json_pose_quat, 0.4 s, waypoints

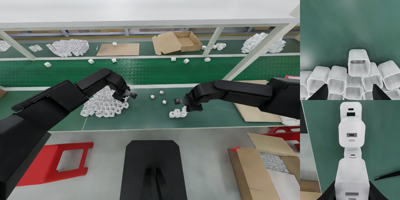R 430 -206 128, 0 0 -100, 100 0 0, 33. L 518 201 101, 0 0 -100, -93 38 0, 51. Base. Camera 216 24 602, 50 0 -86, 0 -100 -1
{"right": {"position": [0.430, -0.206, 0.128], "rotation": [0.000, -0.707, -0.707, -0.002], "gripper": 0.033}, "left": {"position": [0.518, 0.201, 0.101], "rotation": [0.000, 0.558, -0.830, -0.001], "gripper": 0.051}, "base": [0.000, 0.000, 0.000]}

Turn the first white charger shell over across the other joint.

{"right": {"position": [0.432, -0.203, 0.124], "rotation": [0.000, -0.706, -0.708, -0.006], "gripper": 0.026}, "left": {"position": [0.526, 0.208, 0.098], "rotation": [-0.011, 0.557, -0.830, 0.005], "gripper": 0.044}}
